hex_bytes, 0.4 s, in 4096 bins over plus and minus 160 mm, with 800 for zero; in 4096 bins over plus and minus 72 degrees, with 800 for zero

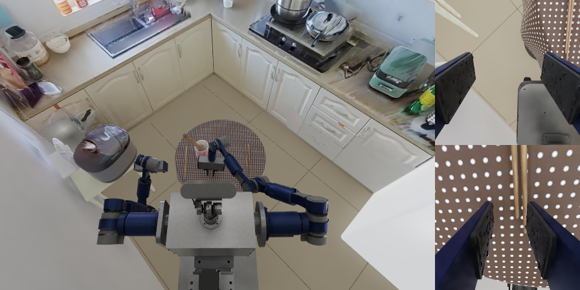R -74 1344 582, -8 100 -5, 99 8 -7, 28. L -371 1230 553, 0 97 26, 100 0 1, 60. Camera 1381, -2 86 50, 100 2 0

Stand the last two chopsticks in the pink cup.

82488080D7A483D787AB88008008008008008004CF
